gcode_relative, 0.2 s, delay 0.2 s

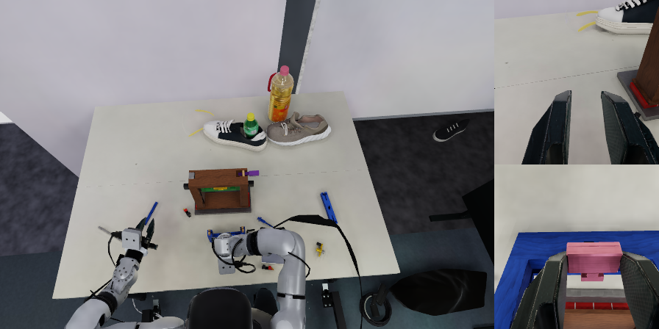R 268 12 48, 27 0 -96, -4 100 -1, 33. L 320 252 151, 96 -20 -20, -21 -98 -3, 21. Camera 36 -40 1035, 47 -3 -88, -5 -100 1

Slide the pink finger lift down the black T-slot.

T1 G91 G1 X0.2 Y-0.3 Z0.2 A0.0 B0.0 C0.0 S0.0
T2 G91 G1 X0.0 Y0.0 Z0.0 A0.0 B0.0 C0.0 S20.3
